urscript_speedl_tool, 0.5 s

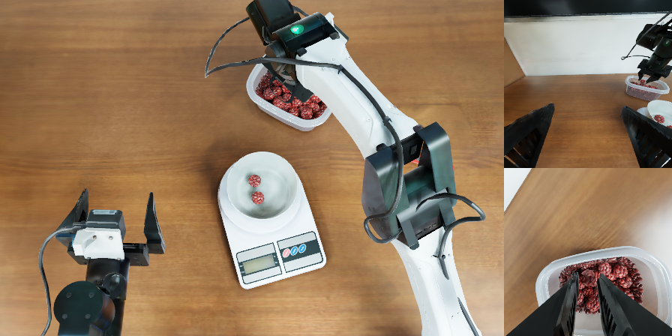R 71 823 476, 12 92 36, 71 17 -68, 21. L -207 726 214, 1 10 99, 100 2 -1, 95. Camera 897, -1 94 34, 100 1 0

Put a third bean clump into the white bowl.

speedl(in_tool([-0.009, 0.003, -0.060, 0.01, 0.00, 0.00]), a=5) # right
rq_move(202) # right
speedl(in_tool([0.000, 0.000, 0.000, 0.00, 0.00, 0.00]), a=5) # left
rq_move(0) # left
